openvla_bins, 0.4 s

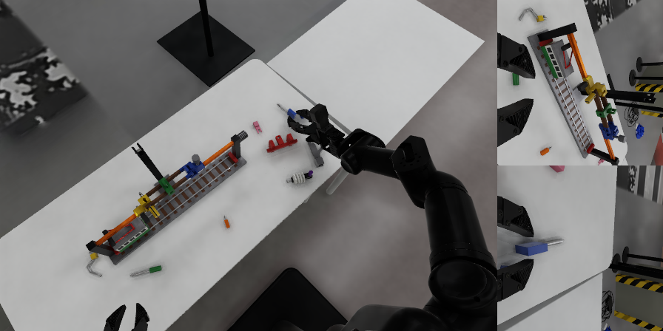R 180 -195 1196, -47 -50 73, 82 -56 13, 30. L -274 336 709, -10 -54 84, 99 -12 5, 25. Camera 1053, 0 -39 -92

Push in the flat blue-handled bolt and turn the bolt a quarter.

128 127 130 128 128 128 92 128 128 128 128 128 128 78
